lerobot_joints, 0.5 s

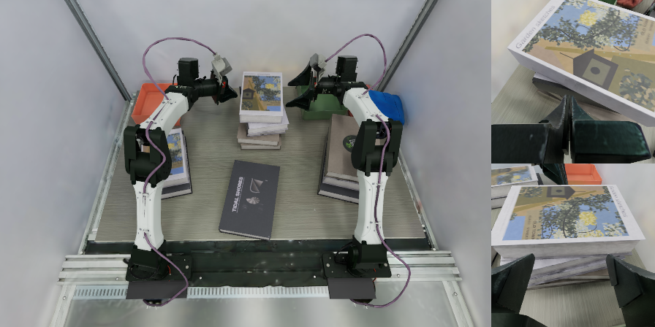R joints 0 141 125 -14 -80 -32, 569 -139 189, 14 99 -8, 99 -14 3, 93. L joints -12 134 117 -13 51 25, 577 69 181, 39 -87 -29, -91 -41 -1, 0. Camera -112 24 853, 50 1 -87, -1 -100 -2
{"right_j1.pos": 0.2, "right_j2.pos": 141.3, "right_j3.pos": 124.6, "right_j4.pos": -13.8, "right_j5.pos": -80.4, "right_j6.pos": -32.1, "right_grip.pos": 100, "left_j1.pos": -11.8, "left_j2.pos": 133.6, "left_j3.pos": 117.4, "left_j4.pos": -12.6, "left_j5.pos": 51.1, "left_j6.pos": 24.8, "left_grip.pos": 0}

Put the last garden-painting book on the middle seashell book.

{"right_j1.pos": 0.5, "right_j2.pos": 142.6, "right_j3.pos": 124.2, "right_j4.pos": -13.9, "right_j5.pos": -80.7, "right_j6.pos": -32.5, "right_grip.pos": 100, "left_j1.pos": -12.4, "left_j2.pos": 134.2, "left_j3.pos": 117.1, "left_j4.pos": -13.4, "left_j5.pos": 49.3, "left_j6.pos": 26.3, "left_grip.pos": 0}
